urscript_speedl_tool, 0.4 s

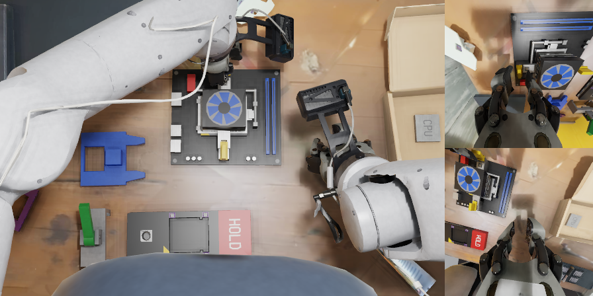R 161 909 157, -14 86 48, 96 0 29, 24. L 1 971 295, 13 99 0, 0 0 -100, 24. Camera 1036, 0 99 16, 100 0 0

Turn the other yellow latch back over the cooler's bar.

speedl(in_tool([0.000, 0.000, 0.000, 0.00, 0.00, 0.00]), a=5) # right
rq_move(204) # right
speedl(in_tool([-0.001, 0.000, 0.014, -0.01, 0.00, -0.01]), a=5) # left
rq_move(255) # left
